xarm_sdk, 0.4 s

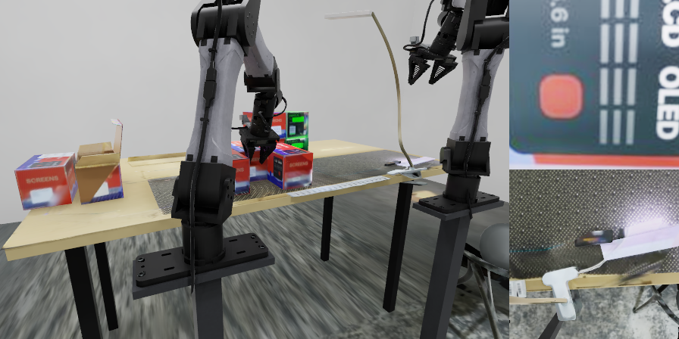R 276 -484 302, 46 -1 -89, -1 -100 0, 94. L 347 79 71, 31 4 -95, 1 -100 -4, 41. Camera -389 383 254, 89 -37 -26, -38 -92 0
right.set_servo_cartesian([275.5, -484.0, 301.6, 179.7, -27.2, -0.3])
right.set_gripper_position(850)
left.set_servo_cartesian([346.9, 78.7, 70.5, -177.8, -18.2, 0.1])
left.set_gripper_position(368)

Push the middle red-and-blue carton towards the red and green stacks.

left.set_servo_cartesian([358.9, 78.8, 71.8, -178.9, -19.0, -0.3])
left.set_gripper_position(361)
